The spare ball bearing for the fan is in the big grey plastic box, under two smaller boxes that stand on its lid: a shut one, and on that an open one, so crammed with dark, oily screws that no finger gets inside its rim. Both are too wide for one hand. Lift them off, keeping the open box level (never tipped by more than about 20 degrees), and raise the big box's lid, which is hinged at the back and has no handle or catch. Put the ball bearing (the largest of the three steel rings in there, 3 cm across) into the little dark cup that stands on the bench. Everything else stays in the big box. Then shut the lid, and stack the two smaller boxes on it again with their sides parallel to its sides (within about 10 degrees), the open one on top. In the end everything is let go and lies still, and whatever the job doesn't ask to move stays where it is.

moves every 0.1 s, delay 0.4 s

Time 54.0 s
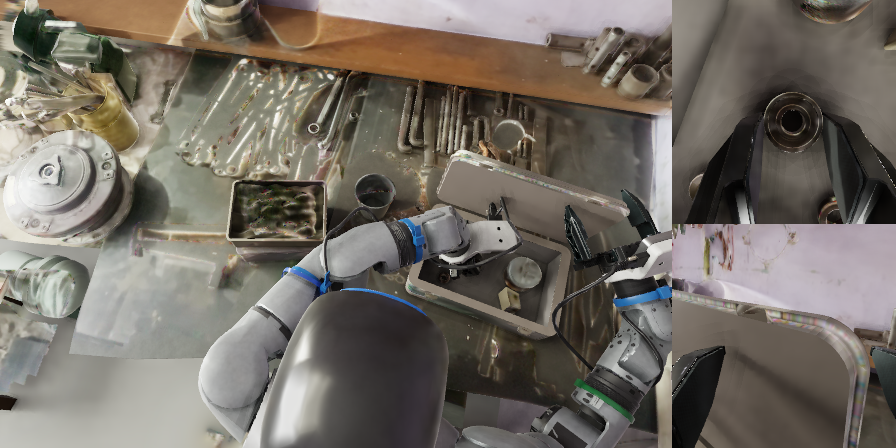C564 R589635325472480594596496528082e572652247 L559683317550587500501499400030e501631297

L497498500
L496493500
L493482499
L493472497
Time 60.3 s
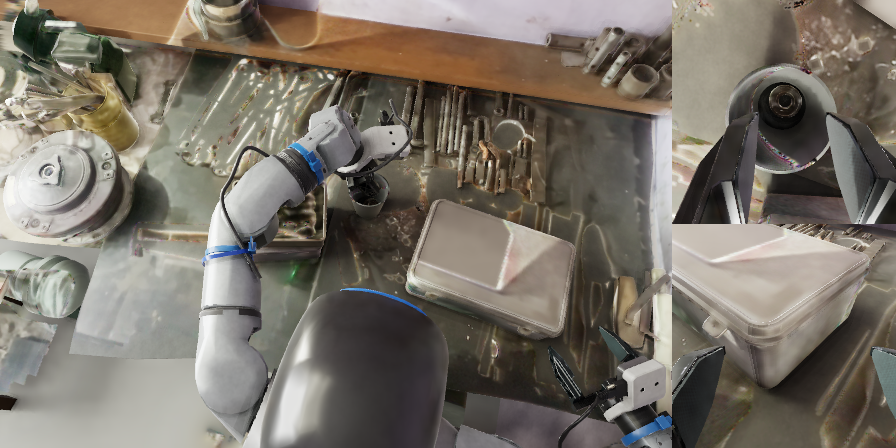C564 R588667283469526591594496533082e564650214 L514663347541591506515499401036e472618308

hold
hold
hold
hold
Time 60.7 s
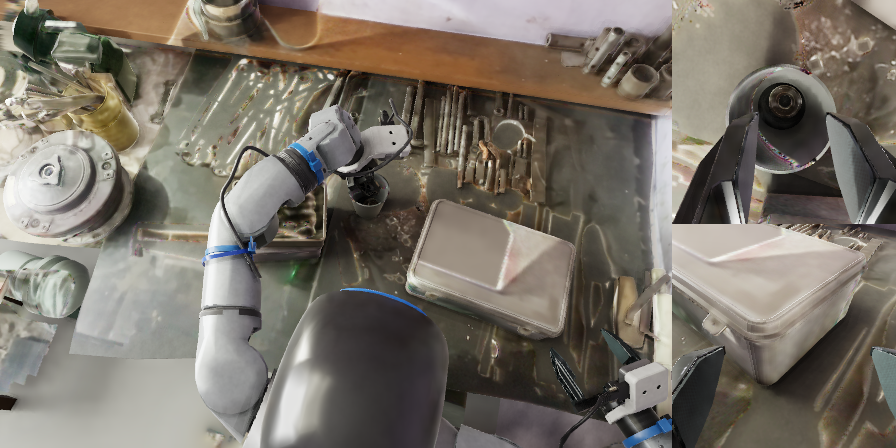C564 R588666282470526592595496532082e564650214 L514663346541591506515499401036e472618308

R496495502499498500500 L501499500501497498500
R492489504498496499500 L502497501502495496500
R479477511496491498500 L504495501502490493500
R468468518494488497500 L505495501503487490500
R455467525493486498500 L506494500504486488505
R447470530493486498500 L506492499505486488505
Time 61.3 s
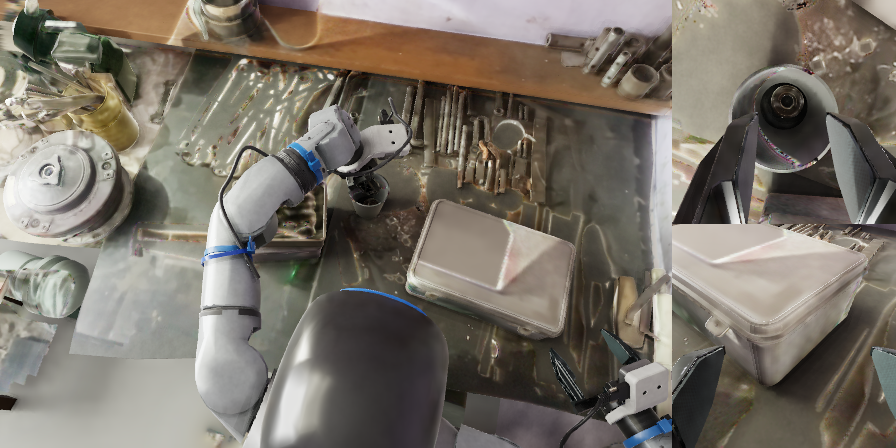C564 R587665282467527591594497535082e565649213 L514662347542590508518501402036e470619308

R441481533494488498500 L505491498506487488500
R437490535495489498500 L503490498506488487500
R436502533495491498500 L500489498507489486500
R437507532496492497500 L498489497508489486500
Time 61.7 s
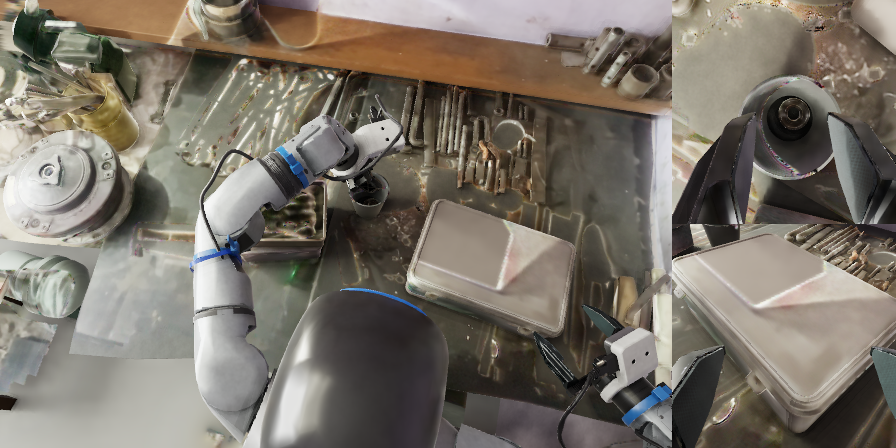C564 R574654290455535582587496549082e570644215 L515661348550584521535503406040e465622308

R437514528496494498500 L496487495511489484506
R437517525496495497500 L493486495513489483506
R436519521496495497500 L489483493515490482506
R436519518497495496500 L485481493516491482500
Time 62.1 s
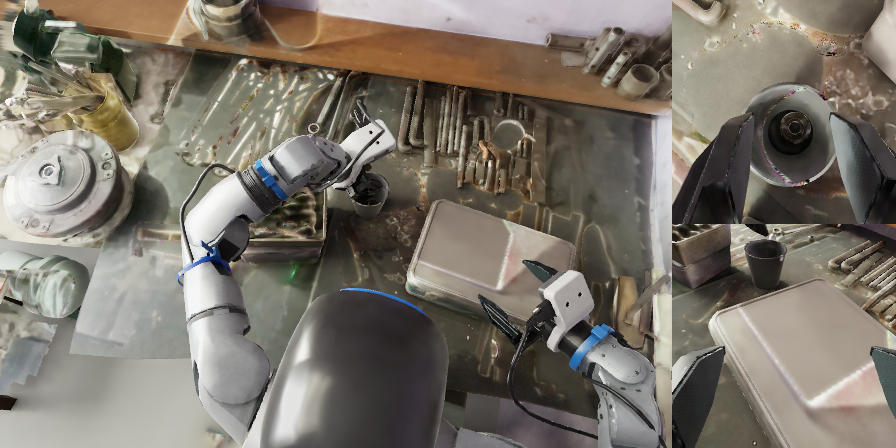C564 R549650305446538575579493561082e576643229 L513660348557573538551505414042e456630305

R438519513497496494500 L483482490516494483500e468523471
R437517510499496493500 L481482490516495484500e470520467
R439520507500495492500 L479481491516496486505
R443524507502495492500 L476480492516496489505
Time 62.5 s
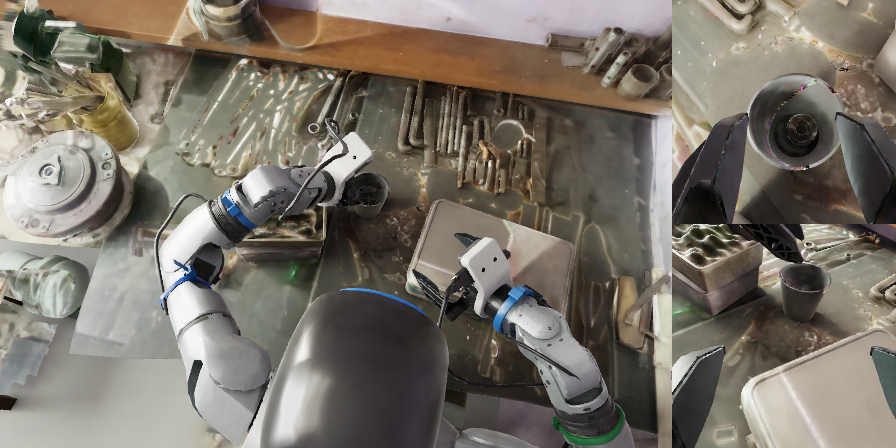C564 R529652312443539572576491565082e574648245 L508659346561559553562506422048e447637299

R454531510504495493500 L478482490514498491505
R460534511506495494500 L479484490513499492500
R467535512507493497500 L479485490512500493500
R470535512508492498500 L479486490511500494500
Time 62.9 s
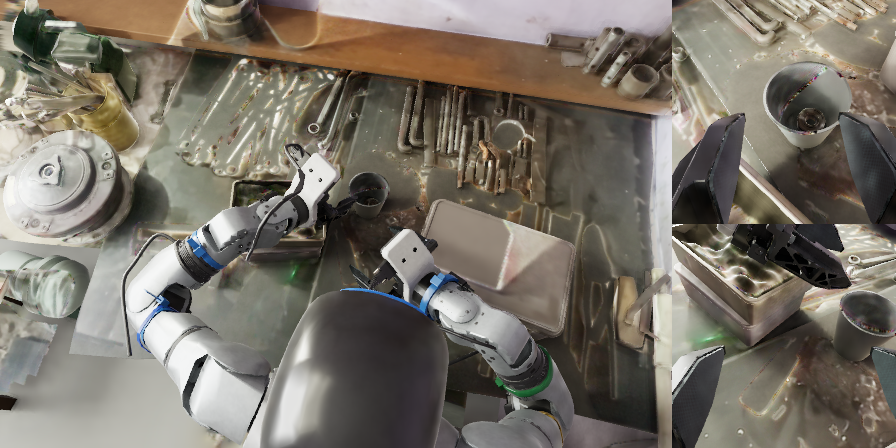C564 R507657315440542568570487570082e564655260 L500657342564541564568507427053e436643288

R476533512508492499500 L478487489510500496500
R479531510508492500500 L477488488510500496500
R484523508507493500500 L474488486510500497506
R487515506506495500500 L471489484510500498506
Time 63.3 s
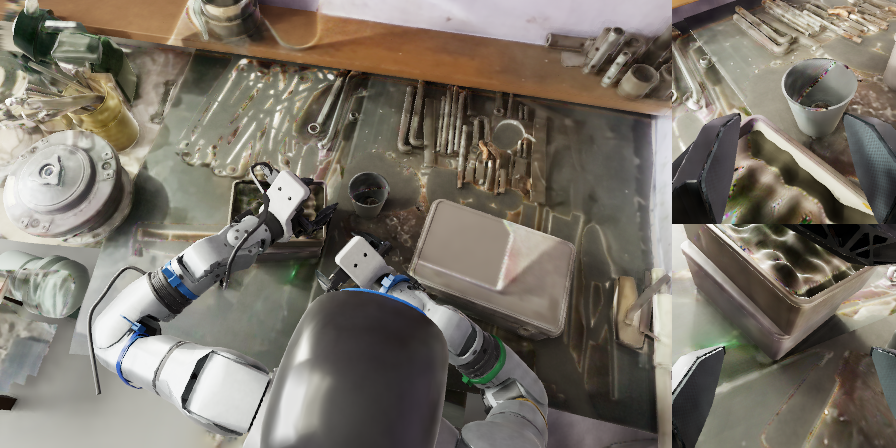C564 R496670318437541566566482573082e558657263 L491655338566530569571508430055e429642276

R491506503504496500500 L464489478509501499507
R493500500503497500500 L458492474509501500500
R495498499503498499500 L452494470508500503507
R495497499503498499500 L447497468507499506505
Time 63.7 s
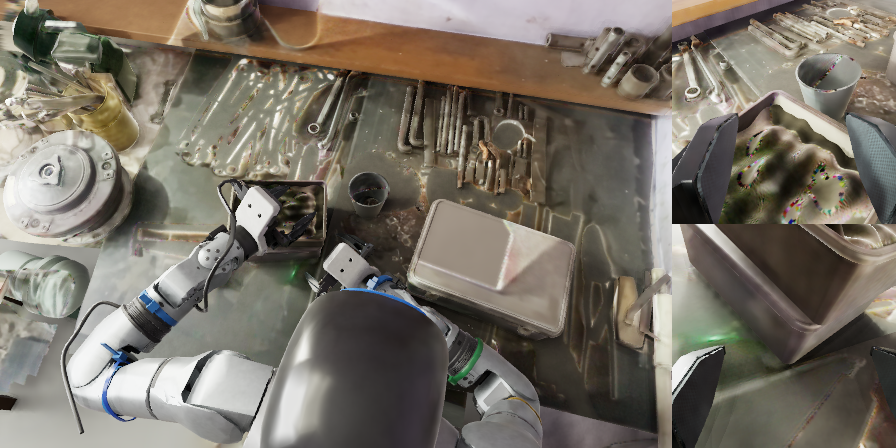C564 R491680321433537565561478576082e556659262 L482654333566522572572511431060e426642263

R495497500502498499500 L450511468502499509509
R495496500 L454523471499498511506e513501467
R496497500 L471541482495499512508e510510485
R497498500 L484554492492498512506
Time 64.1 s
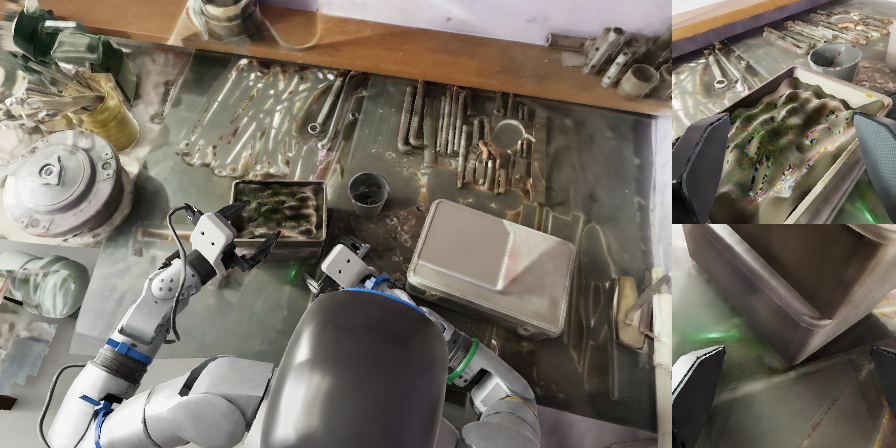C564 R491681321432537564561478576082e555659262 L463653322565517574573517433069e427642245

R498499500 L500557501491500510506
L506555504491500508500
L507541502493500505500
L505530499495500504500
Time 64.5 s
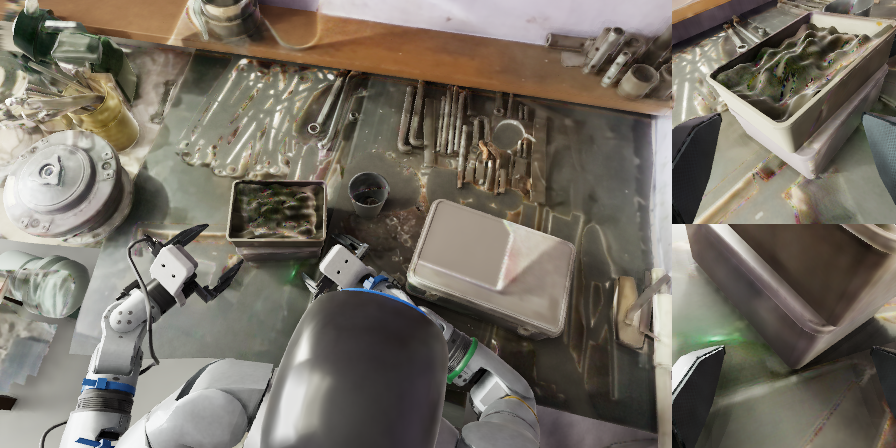C564 R490680322432536564560477577082e555659263 L454663318561524575572524434078e430644239

L502517495496500503500
L500510494497500502500
L499506493497500501500
L499505494
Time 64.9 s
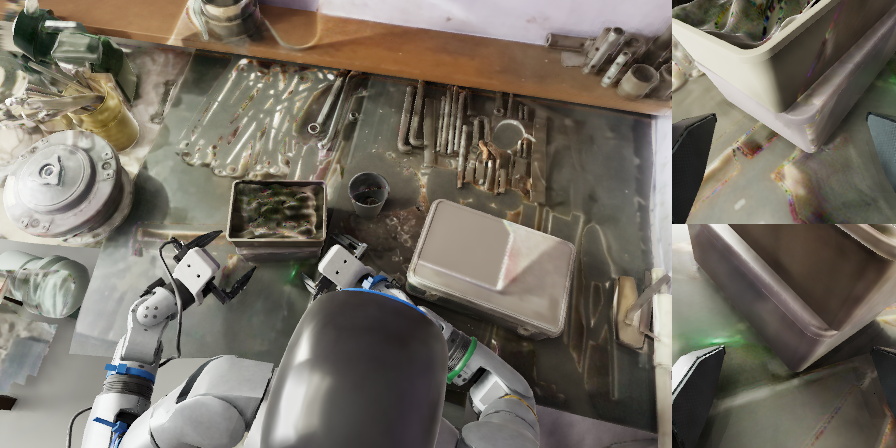C564 R490680321432536564559477577082e555659263 L457676321560531574570525433081e431650243

L499505494
L498505494
L499503495
L500501497
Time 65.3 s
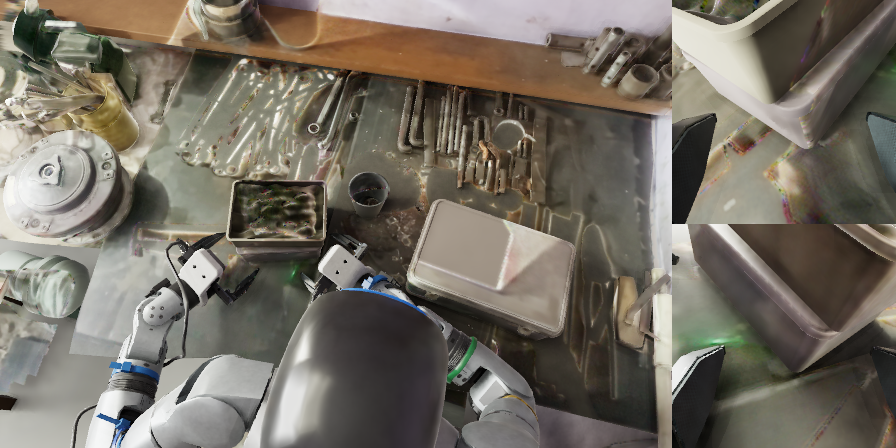C564 R490680322432536564559477577082e555659263 L457678321559532574570525433081e432650244

hold
hold
hold
hold
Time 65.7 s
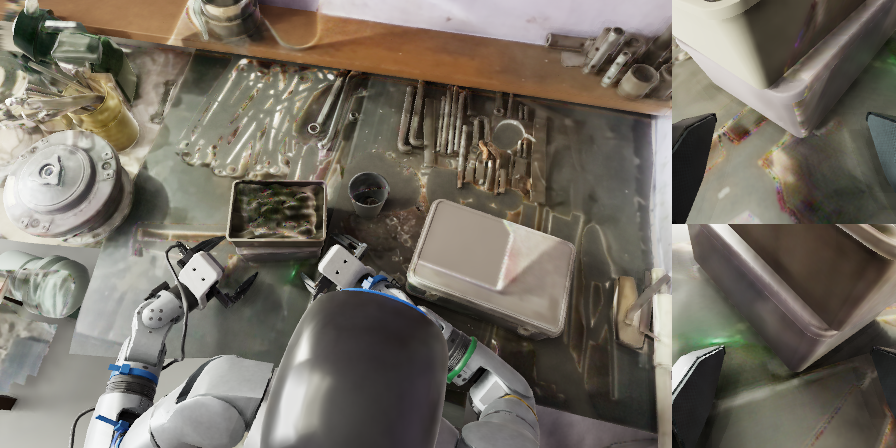C564 R490680322432536564559477577082e555659263 L457679320559534573570524432081e432650243

R499500502501502500500 L502501502500499500500
R498500505500504500500 L505502505500498500500
R495501509500506500493 L509504508500496500494
R494504511499508499493 L511506510500494500494
R494503512500507499494 L511505509500495500495
R496503511500506499500 L511505508499497500500
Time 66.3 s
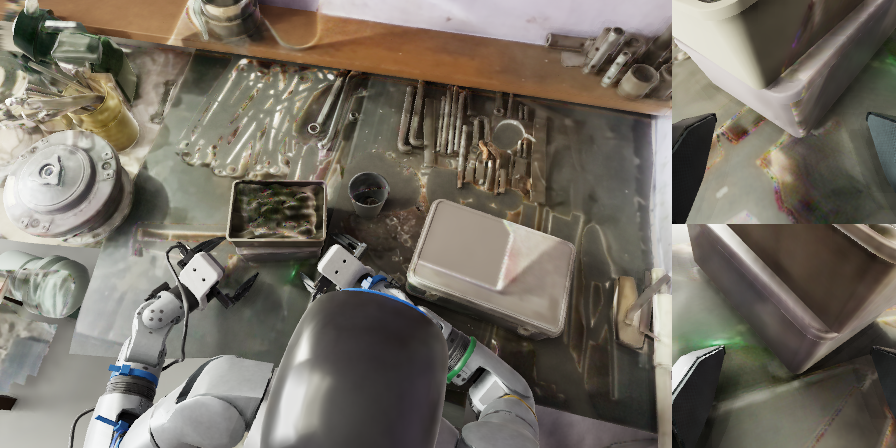C564 R489680322432535565560476576082e553660263 L457679321558534574571524433081e432650243

R495501507500502500500 L511502505500500499500
R491498502500499501500 L512500503
R485494496501496503500 L515497499501504498500
R478490491501493505500 L520494497502507497500
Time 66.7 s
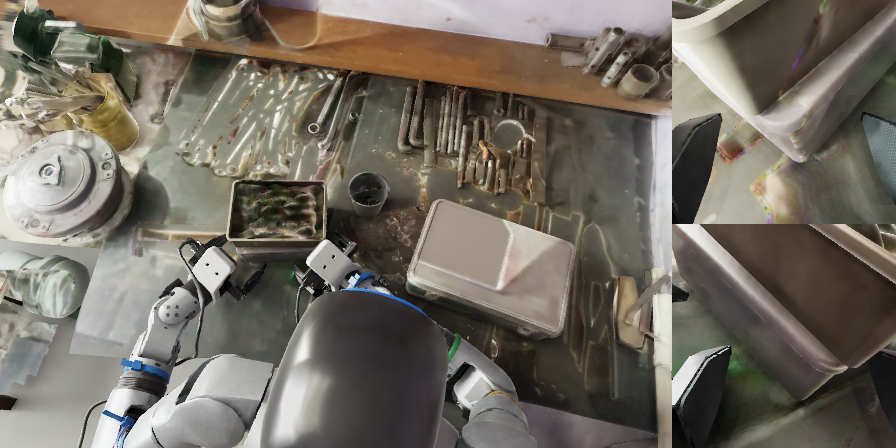C564 R486681325437536569565477572074e549660265 L461680324554534577574524437075e433652245

R474485489502492507500 L523490497503509496500
R471480488502490508500 L526485497505511495500
R472470489503490509493 L526475497506510495493
R472461490504489509493 L526465498507510495493
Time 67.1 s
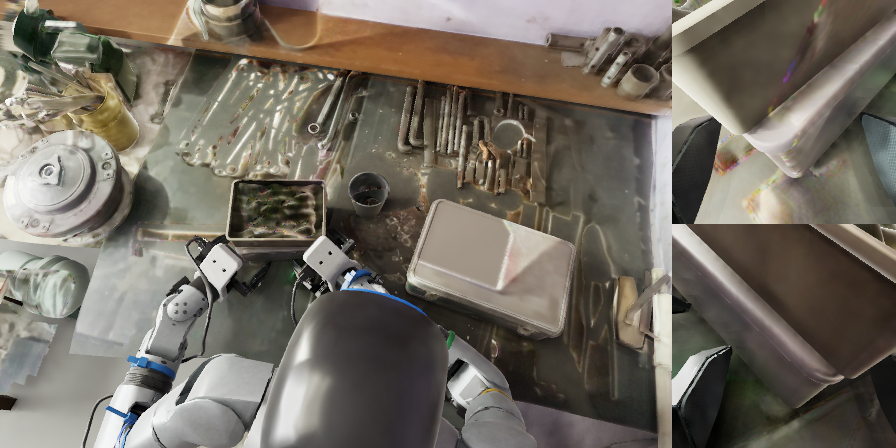C564 R485681327439536570567476571075e547660266 L462681325552534578576524439075e433653246

R472449490504489510494 L526453498507510494494
R473438492505488511504 L527442500509510493504
R476433493506488511500 L531437501510510493500
R479435493505488511500 L533438501509510493500
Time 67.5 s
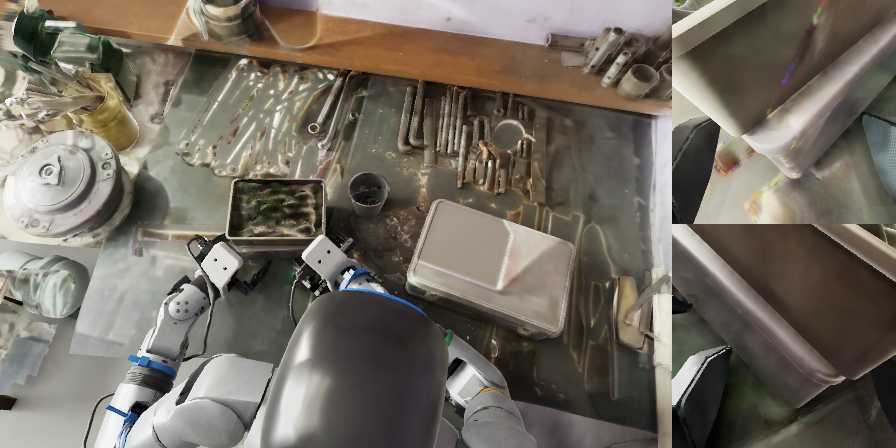C564 R485681327439539569566476571075e547660267 L462680325550537578576523440074e432652246

R484437494504488511500 L538441502507511493500
R488439495504488511500 L542443503507512493500
R497444496504491510500 L550448504507514493500
R503449495504492510500 L555453504506516493500
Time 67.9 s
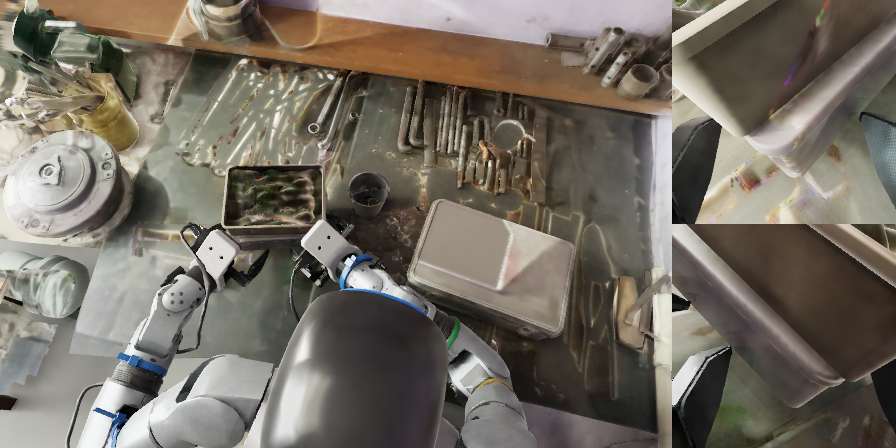C564 R486669329438538569565475572075e548656270 L463668327549536580578524442074e429648248

R509457492504494509500 L560462500505517493500
R512464489505495509500 L562468496504518493500
R513470484505496508500 L563476490504518493500
R514473482505496509500 L563479487503519492500
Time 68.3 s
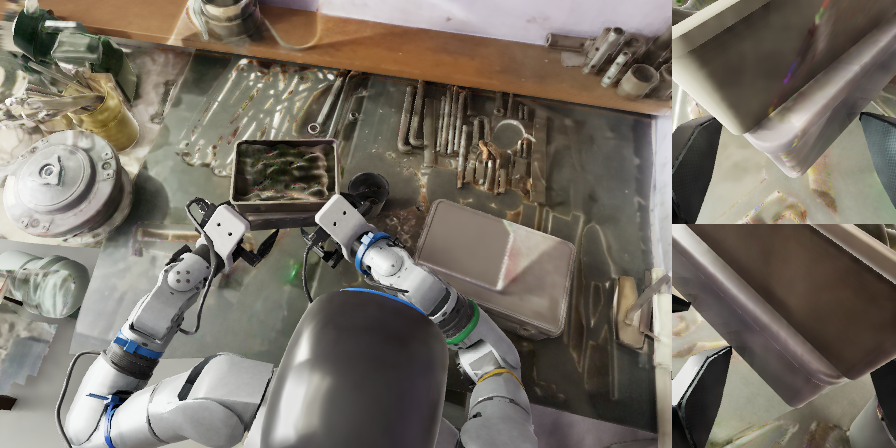C564 R494658333439537570567476570074e552653273 L470657331551535579577524440074e427645257

R514475479505496508500 L563481483503518491500
R513475478505495508500 L562481480502518491500
R512476476505495508500 L561483477501518491500
R513476476506495508500 L561483474501518491500
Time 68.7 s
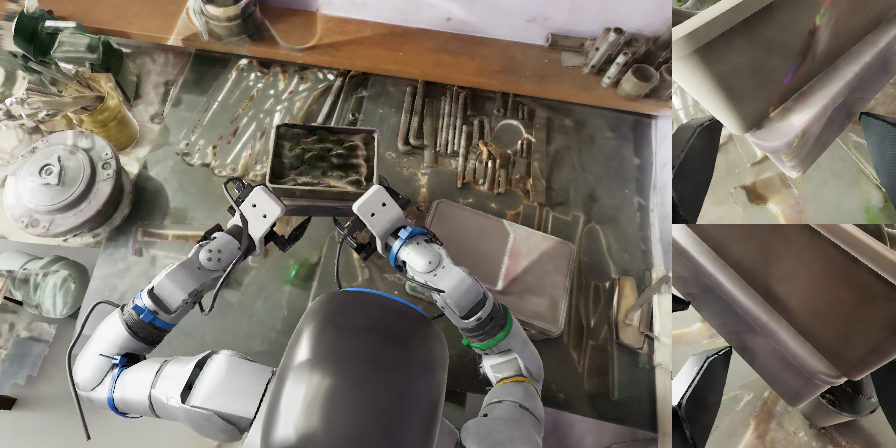C564 R508654333446537576574476563074e559652269 L485653333557535574571524433073e428644271

R513477474506495507500 L561485471500517492500
R513477474507495507500 L560484470500517491500
R512476474508495506500 L558486467499517492500
R512476474508494506500 L558486466498516492500
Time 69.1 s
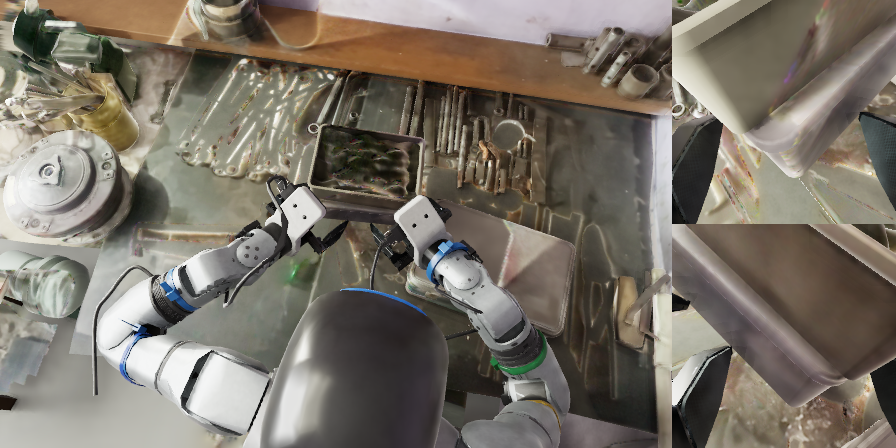C564 R523654328454537581580477556074e566652260 L500652331565535568564524427073e433645282

R513475475508494506500 L557484466499516492500
R513475475509494505500 L557485465498516493500
R512475475510493505500 L556487463498516493500
R513474476511493504500 L556488462498515493500
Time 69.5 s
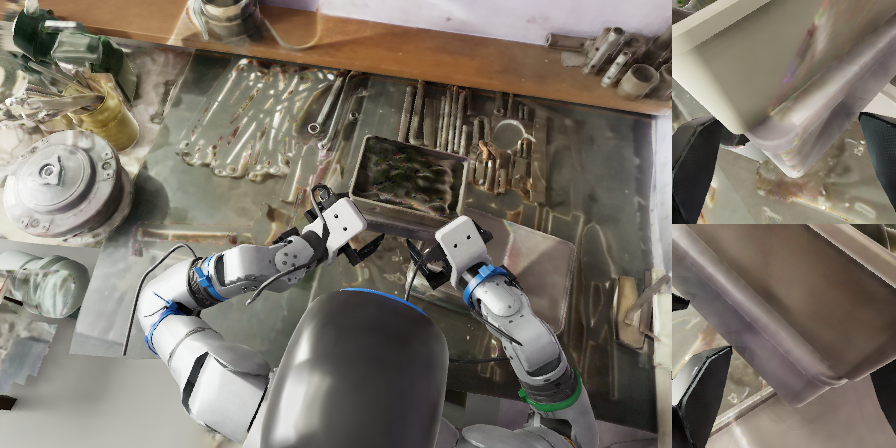C564 R538654321461538584584478549074e572652247 L514652326570536562557525422073e444648292

R511476477511493502500 L553489461498515493500
R509477479511492502500 L550490462498514494500
R502480483512491501500 L544494464498514493500
R497483486512490501500 L538496466498513493500e529509495
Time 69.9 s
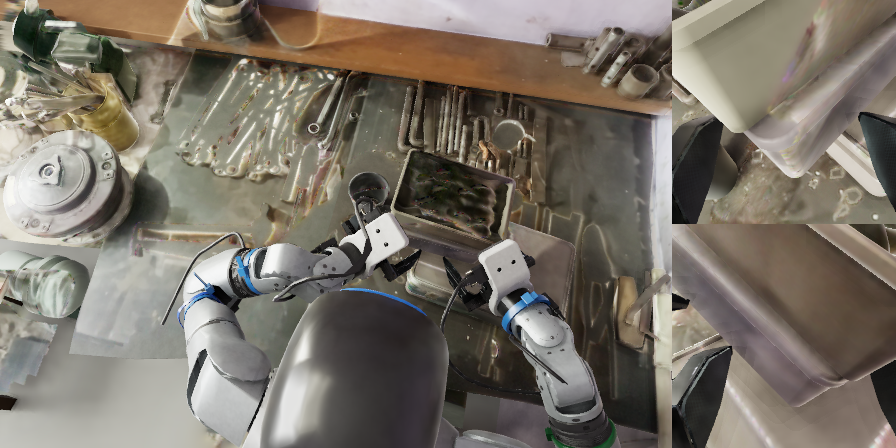C564 R551655312467538586588480542074e574650233 L529653319574536556550525417073e457651298

R488486492512489500500 L529498472498511493500e518509494
R483487497512489500500 L524498475498510493500
R478488500511488500500 L519498479498510493500
R477489501510488501500 L518498479498510494500
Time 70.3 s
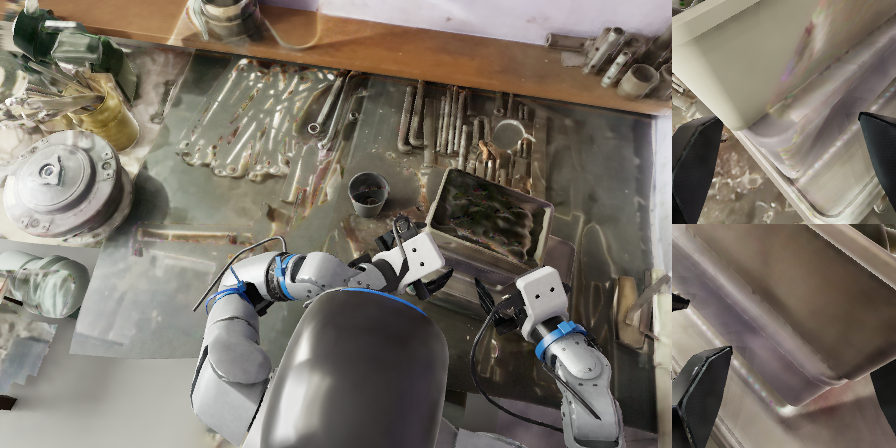C564 R562658305472538588591481537074e571648222 L540655313578536552546524415072e467654298

R476489501509488501500 L517498479498511494508
R476491500507488502500 L516499478497511495500
R478494498505489502509 L515500479497511496514
R481498497503491502514 L514499479497510497500
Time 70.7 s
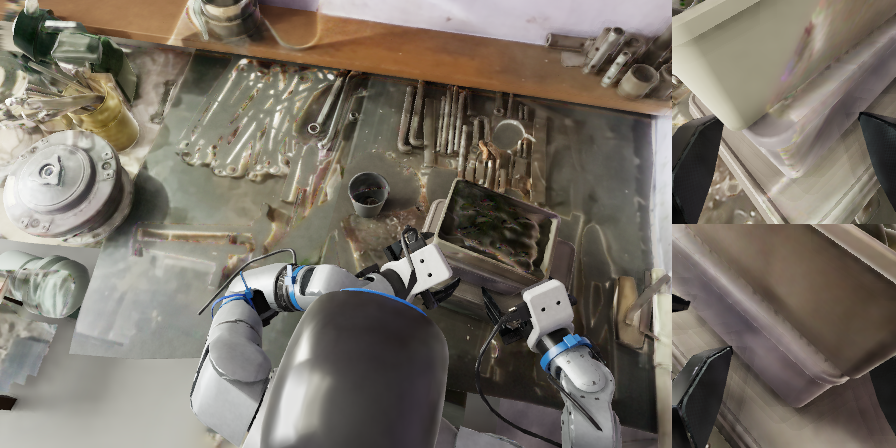C564 R563661304472536589591479537074e569649219 L541659312578535552547524415072e468657296

R487499496501493501500 L509499485498508499500
R494501495500496500496 L504499491500505500494
R501500492499497499500 L499498493500505500500
R506500488499497498500 L494497494501505501500
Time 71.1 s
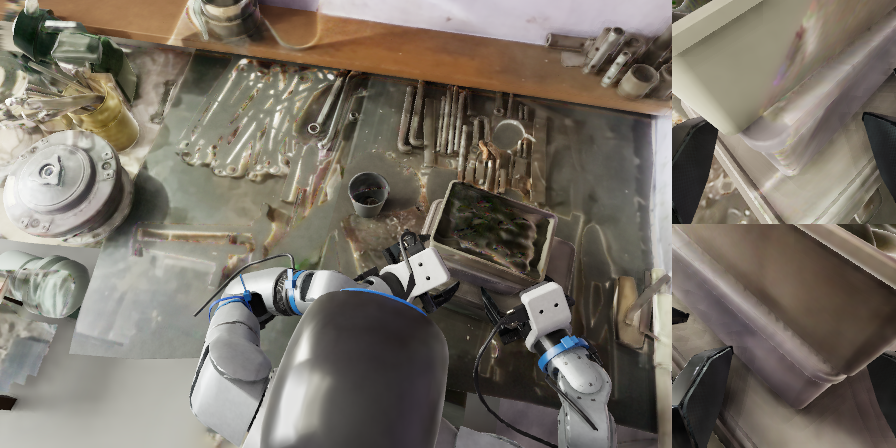C564 R563661304472534590590478537077e568650219 L541661311578535551546523414082e467657295

R511497483498492499505 L487493493501509500504
R516494481499490499506 L482488495502511499500
R523491479499487499505 L477484497502514498500
R524488477500485500500 L479479494501518496500
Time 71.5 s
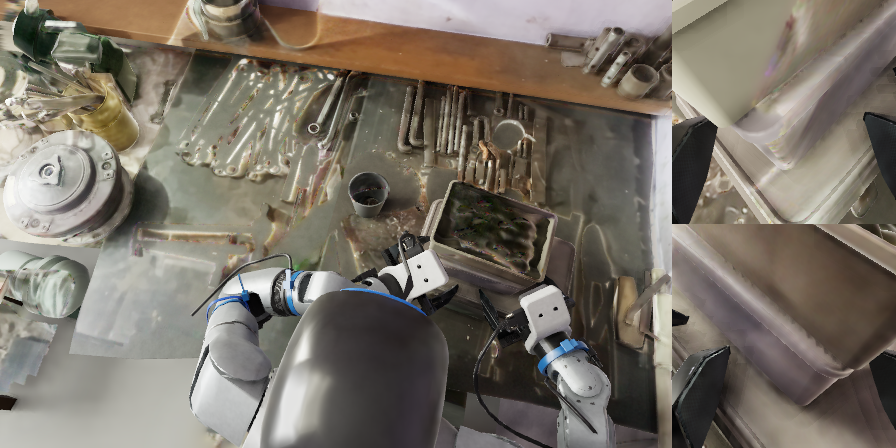C564 R562661303469534589589477539075e568649217 L540662310580536549543523413077e463656295

R522489481500487500500 L483480495501517496500
R518490486500490500500 L489480498502513496500
R511494492500495500500 L498484499502508496500
R507497495 L501489501502503497500
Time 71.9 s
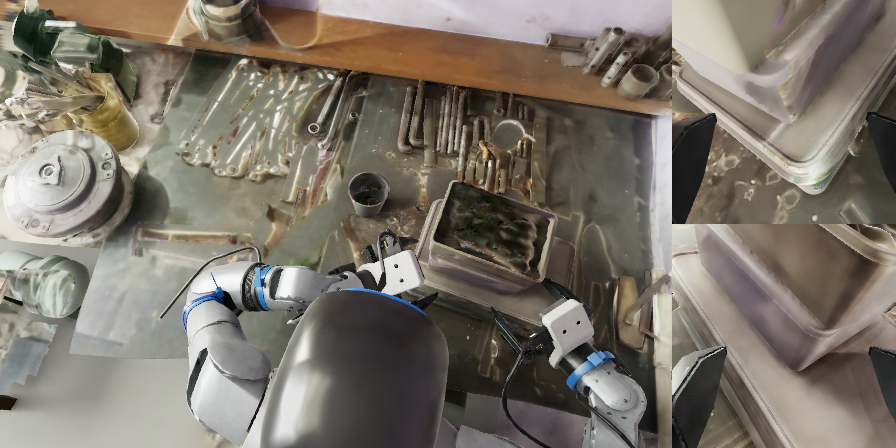C564 R567659296455535582581477554081e569646216 L531660308585539536528523407081e453652295

R504498497 L503493502502501497500
R504498498 L502494503
R504498498 L502494503
R504498498 L501495504
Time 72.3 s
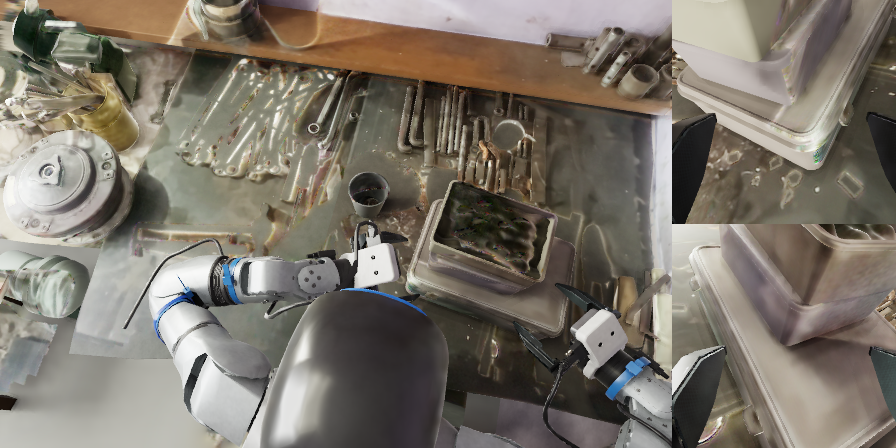C564 R571657293447534578576477561081e571645217 L528657307589537526518522404081e444646294

R503499498 L501496503
R502499499 L501497503
L500498502
hold
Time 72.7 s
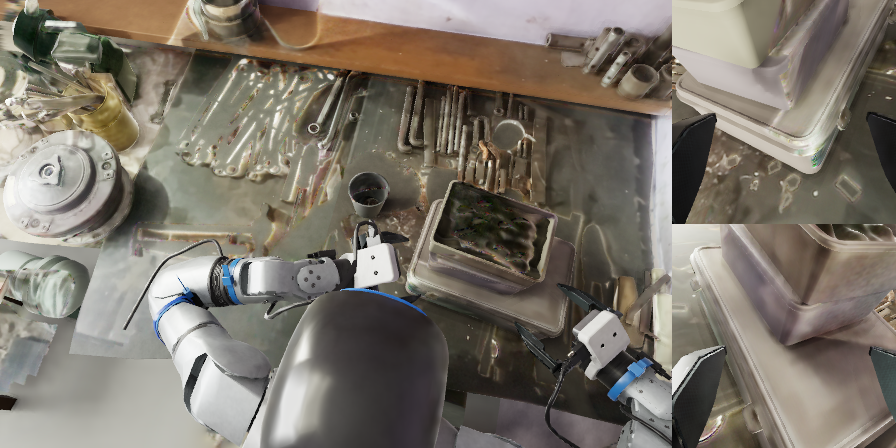C564 R572656293447534578576477561081e571644217 L528656307590535526518523404081e444647294

hold
hold
hold
hold
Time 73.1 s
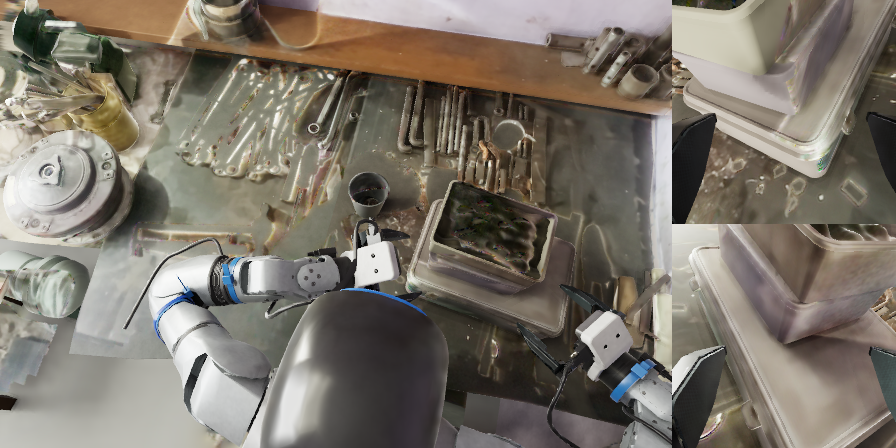C564 R572656293448534578576477561081e571644217 L528655308590534526519524405081e444646294

hold
hold
hold
hold
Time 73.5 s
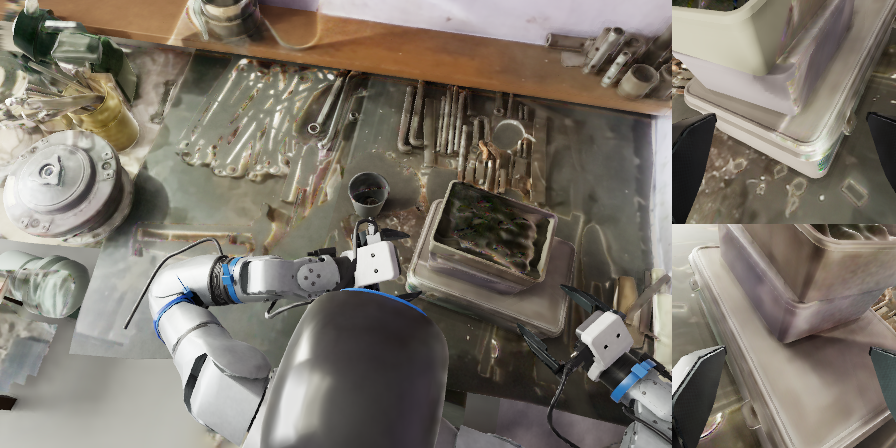C564 R572656293448534578576477561081e571644217 L528655308590534526519524405081e444646294

hold
hold
hold
hold
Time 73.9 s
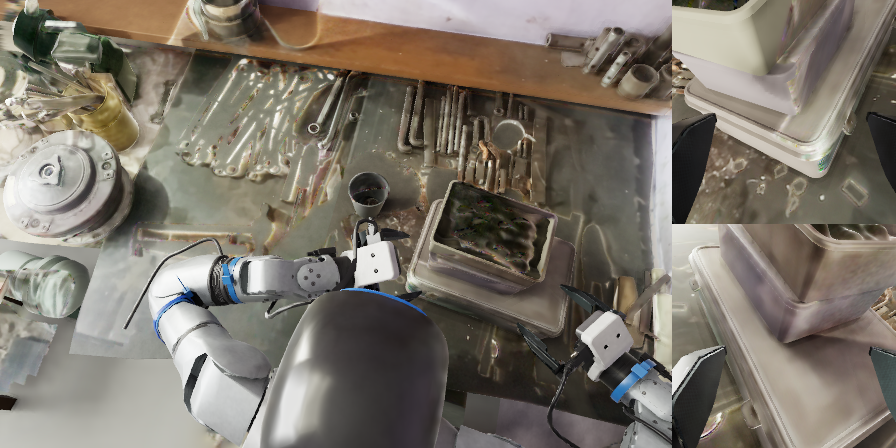C564 R572656292448534578576477561081e571644217 L528655308590534526519524405081e444646294

hold
hold
hold
hold
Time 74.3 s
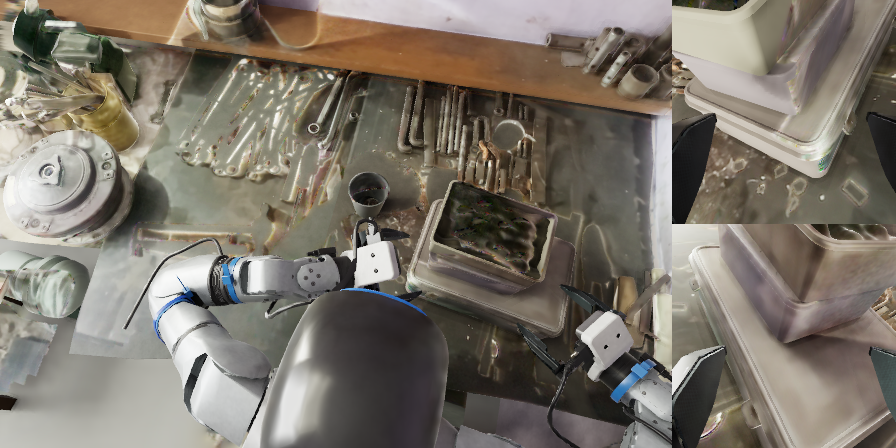C564 R572656292448534578576477561081e571644217 L528655308590534526519524405081e444646294

done
